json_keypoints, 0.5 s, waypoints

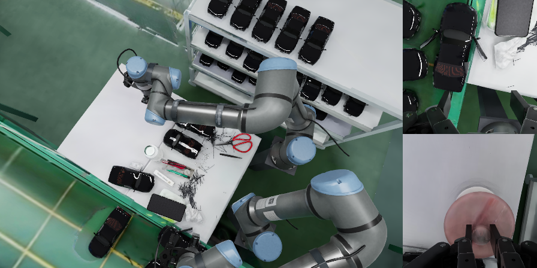R 717 -197 139, 0 -1 -100, 0 -100 1, 24. L 277 334 233, 0 0 -100, 12 -99 0, 74. Camera 352 75 1212, 7 -18 -98, -92 -40 0
{"right": {"points": [716.9, -196.5, 259.4, 716.9, -175.4, 139.3, 717.1, -219.1, 139.5]}, "left": {"points": [277.1, 334.3, 352.9, 283.1, 287.0, 233.1, 271.5, 380.5, 232.7]}}

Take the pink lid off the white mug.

{"right": {"points": [799.4, -97.7, 215.2, 799.3, -88.5, 95.1, 799.4, -108.5, 95.2]}, "left": {"points": [277.3, 334.5, 353.0, 283.3, 286.9, 233.2, 271.6, 380.9, 232.8]}}
